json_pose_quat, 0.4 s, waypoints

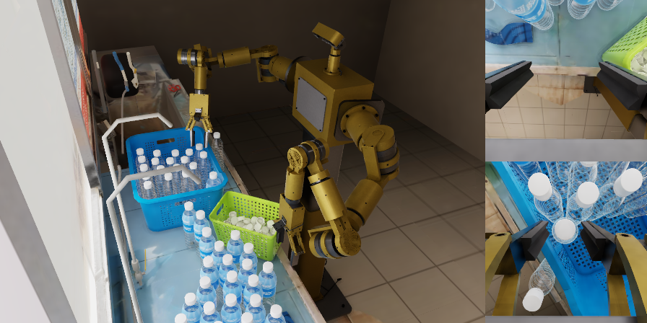R 470 -174 221, 15 27 -95, 87 -49 0, 47. L 354 487 161, 2 1 -100, 1 -100 -1, 89. Camera 782 1238 1110, -28 -77 -56, -94 34 0
{"right": {"position": [0.470, -0.174, 0.221], "rotation": [0.078, -0.853, -0.497, -0.136], "gripper": 0.047}, "left": {"position": [0.354, 0.487, 0.161], "rotation": [0.005, -1.000, -0.007, -0.011], "gripper": 0.089}}

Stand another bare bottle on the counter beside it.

{"right": {"position": [0.470, -0.174, 0.217], "rotation": [0.081, -0.854, -0.495, -0.135], "gripper": 0.014}, "left": {"rotation": [0.005, -1.000, -0.007, -0.012]}}
